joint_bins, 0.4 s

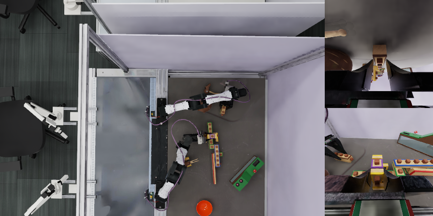R joints 67 138 77 64 62 -3, 350 134 76, 100 8 0, 8 -100 0, 31. L joints 13 141 124 -78 14 -67, 451 343 32, -3 -25 -97, 99 -15 1, 39. Camera 56 289 2009, -3 2 -100, 100 1 -3

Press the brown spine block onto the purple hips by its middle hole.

128 128 128 128 128 128 0 127 126 134 121 128 127 0
